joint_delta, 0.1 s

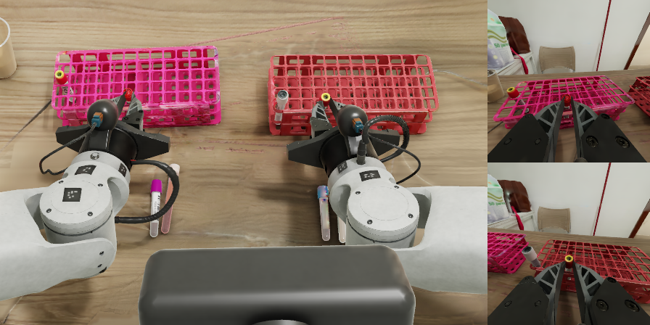R joints -29 -38 -18 -115 72 -16 -60, 484 -120 92, 92 12 -37, 13 -99 0, 15. L joints 40 -32 5 -112 -71 -14 52, 497 164 89, 93 -9 -37, -10 -100 0, 14. Camera -8 18 852, 46 -2 -89, -2 -100 2

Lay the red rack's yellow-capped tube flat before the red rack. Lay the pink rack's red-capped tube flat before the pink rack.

R532532516437523537483493 L477532485437484532527495
